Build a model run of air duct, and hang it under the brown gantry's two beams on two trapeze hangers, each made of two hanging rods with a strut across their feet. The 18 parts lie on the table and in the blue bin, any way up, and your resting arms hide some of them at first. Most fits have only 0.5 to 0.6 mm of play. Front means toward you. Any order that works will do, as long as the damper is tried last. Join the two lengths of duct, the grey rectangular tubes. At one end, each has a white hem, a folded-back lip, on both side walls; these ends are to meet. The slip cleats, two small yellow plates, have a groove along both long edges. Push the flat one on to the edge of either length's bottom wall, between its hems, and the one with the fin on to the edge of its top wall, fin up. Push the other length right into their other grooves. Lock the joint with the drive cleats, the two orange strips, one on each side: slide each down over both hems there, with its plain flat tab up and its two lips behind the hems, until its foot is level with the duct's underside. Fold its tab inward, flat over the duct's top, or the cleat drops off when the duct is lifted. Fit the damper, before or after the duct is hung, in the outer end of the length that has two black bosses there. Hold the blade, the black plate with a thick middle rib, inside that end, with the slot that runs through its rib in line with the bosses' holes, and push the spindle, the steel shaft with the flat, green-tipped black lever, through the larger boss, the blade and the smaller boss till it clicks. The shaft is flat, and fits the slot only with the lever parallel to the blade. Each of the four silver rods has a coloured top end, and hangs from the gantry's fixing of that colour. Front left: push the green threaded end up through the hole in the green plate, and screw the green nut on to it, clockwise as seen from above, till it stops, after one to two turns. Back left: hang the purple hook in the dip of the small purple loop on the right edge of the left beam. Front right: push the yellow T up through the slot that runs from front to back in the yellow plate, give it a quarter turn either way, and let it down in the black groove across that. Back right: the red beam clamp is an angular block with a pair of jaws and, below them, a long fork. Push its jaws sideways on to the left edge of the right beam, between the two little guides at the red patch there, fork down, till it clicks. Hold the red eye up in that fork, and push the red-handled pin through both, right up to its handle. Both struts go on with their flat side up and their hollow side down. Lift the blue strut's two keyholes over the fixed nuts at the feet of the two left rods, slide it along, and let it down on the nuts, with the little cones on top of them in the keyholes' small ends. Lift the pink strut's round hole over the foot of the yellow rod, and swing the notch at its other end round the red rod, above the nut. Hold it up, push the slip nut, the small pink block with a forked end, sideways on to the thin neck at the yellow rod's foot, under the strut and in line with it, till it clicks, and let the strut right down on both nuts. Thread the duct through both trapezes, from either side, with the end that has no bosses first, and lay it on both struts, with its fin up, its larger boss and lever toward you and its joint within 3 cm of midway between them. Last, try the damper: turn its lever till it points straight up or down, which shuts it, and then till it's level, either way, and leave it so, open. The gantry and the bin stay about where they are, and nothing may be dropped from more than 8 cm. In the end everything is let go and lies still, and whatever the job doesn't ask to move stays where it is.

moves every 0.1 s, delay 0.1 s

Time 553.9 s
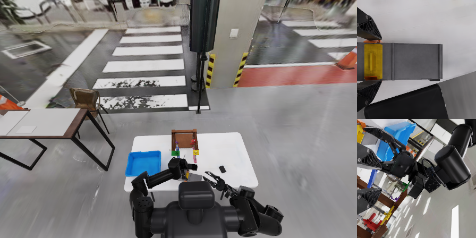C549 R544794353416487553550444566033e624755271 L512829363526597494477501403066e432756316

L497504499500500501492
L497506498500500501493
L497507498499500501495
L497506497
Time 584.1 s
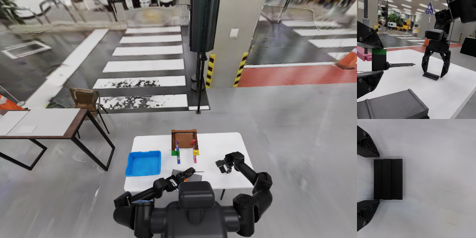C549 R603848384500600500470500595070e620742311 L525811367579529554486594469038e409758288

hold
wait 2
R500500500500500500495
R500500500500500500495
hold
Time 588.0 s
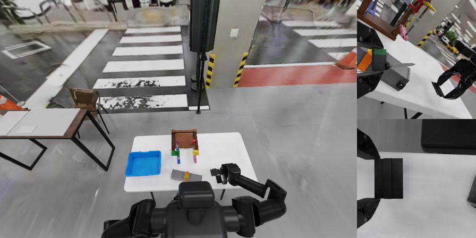C549 R584836355501600500494500600065e630740296 L507816326554526580549567444038e403753254

R463507494501511501490 L502508485493492493490
R463507493500511501490 L502508486493492493490
R463508494500511501490 L504509486492492492490
R463508495500511500490 L505510487492491492490
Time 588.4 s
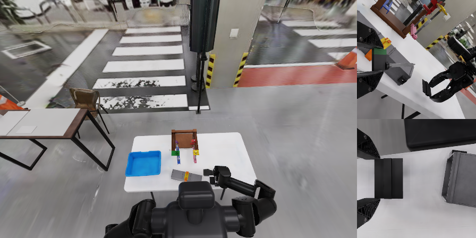C549 R570839353500600501511499599065e621750299 L508820321548529583562555445038e407755249

R471506497501508500490 L505508490494492494490
R478504498501506500490e480517501 L507510490493491493490
R484503500501506500490e482515499 L509513490491489491490
R488503497499504501490 L513516490490488489490
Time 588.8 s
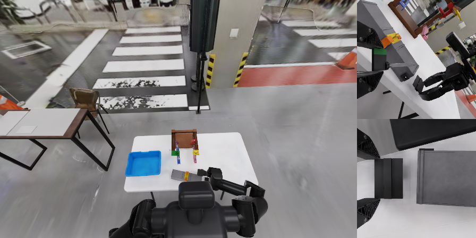C549 R561841351501600502520498598065e613756301 L510823318541532585573544448038e412758245

R497500501 L514516493490488489490
R501499503 L516517495490488490490
R500498503 L518517497490488490490
R500498503 L520518499490488490490
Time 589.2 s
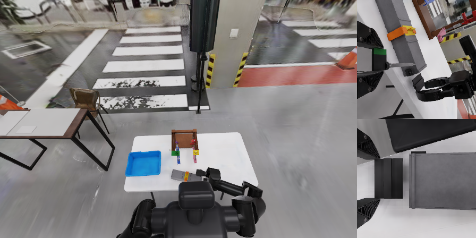C549 R559842350501600501522499597065e611758301 L516829315531539587587525458038e423763240

R500498503e497504495 L520518501491488491490
R500499502e497505494 L513512501495492494490
R499502498 L511509501496495496490
L511510502495495496490
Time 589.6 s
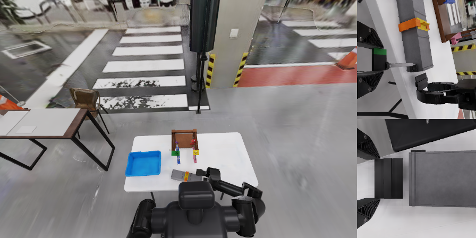C549 R559842351500600501523499597065e610759300 L522836316523545586594510469038e435768237

R501499502 L513507503496495496490
L510506503497496497490
L508506503498497497490
Re496506492 L505503502
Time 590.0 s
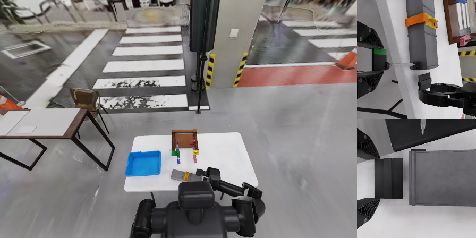C549 R559842351501600501523499597065e610759299 L526838317521548585596505474038e440769237

Re496507492 L504503502499499499490
R500502497 L506503502498498498490e505504507
L507503503498498498490e506505508
L509502503499498498490
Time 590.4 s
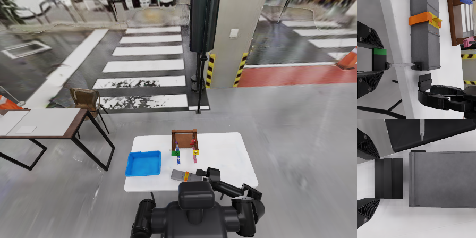C549 R559842351500600501523499597065e609761298 L527840318519550585597502476038e442770238

L507501501
L504500500
Re496505495
Re497504495
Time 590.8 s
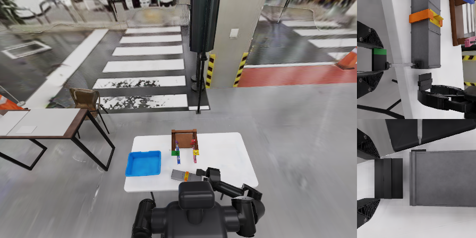C549 R559841351501600501522498597065e609761297 L529841318519550585598501478038e444771239

hold
hold
hold
hold
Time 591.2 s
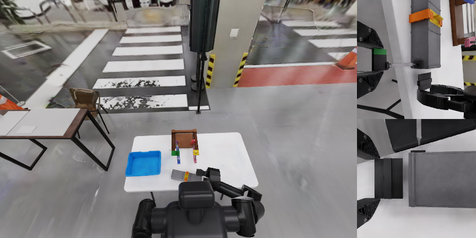C549 R559842351500600501523499597065e609762296 L529841318519550585598501478038e444771239

hold
hold
hold
hold
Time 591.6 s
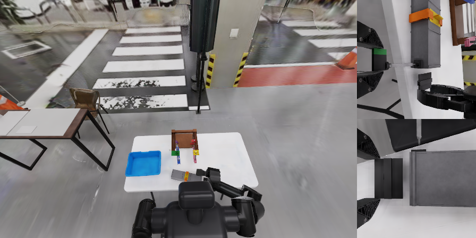C549 R559842351501600501523499597065e609762296 L529841318519550585598501478038e445771239

R497499501 L500500501
R494499501 L500500502
R493499502 L501500503
R493499502 L501501504
R495499502499500500490 L500501504
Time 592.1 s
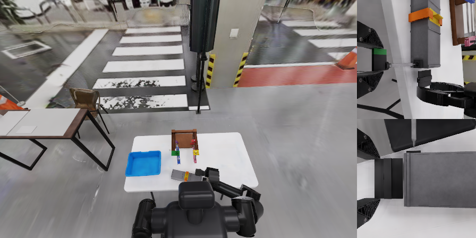C549 R557842351500600501523499597065e607762297 L530840319519550585598500478038e445771240

R496500502e492506497 L499501503e496502508
R496500502e492507495 L500501503499500500490e496503508
R495502499
R495500501
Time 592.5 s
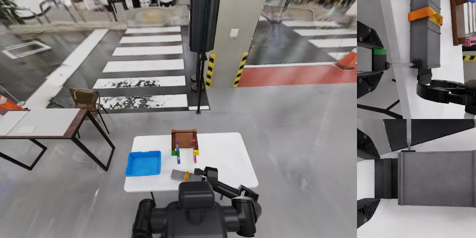C549 R555841352500600500522500597065e604764297 L530841320519550584598500478038e444772242

R494500502
R493500503
R495500502
R495499502
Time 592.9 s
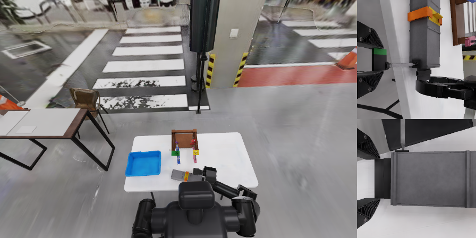C549 R553842352500600500522500597065e602765298 L530841320519550584598500478038e444772242

R494499502 Le496502506
R495499502e493504498 Le496502507
R495500502e493505497
R494502500
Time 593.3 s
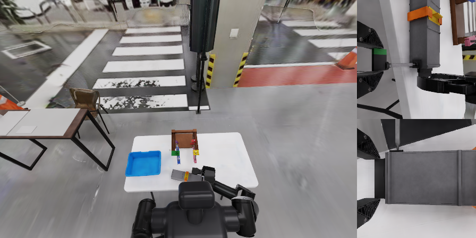C549 R550841353500600500523500597065e600765298 L530841320519550584597500478038e443772243

R494500501
R494500502
R494500502
R495500502
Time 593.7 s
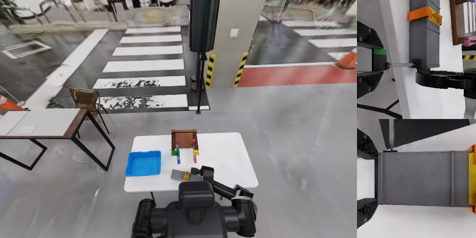C549 R548842353500600500522500597065e598766299 L530841320519550584598500478038e443772244

R496499502
R498499501 Le497501506
Le497501505
hold
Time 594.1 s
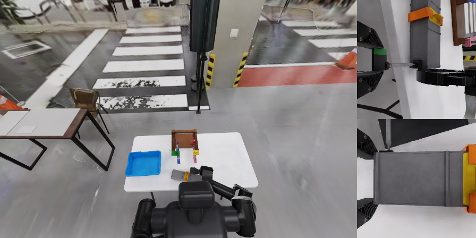C549 R547842354500600500522500597065e597766299 L530841320519551584598500478038e443773244

hold
hold
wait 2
R500500500500501500490 L500501500501501500490
hold
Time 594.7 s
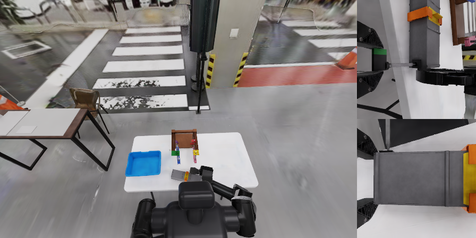C549 R547841354500600500523500597065e597766300 L530841320519550584597500478038e443773245

hold
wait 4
L500500502
L500500504
L501500505
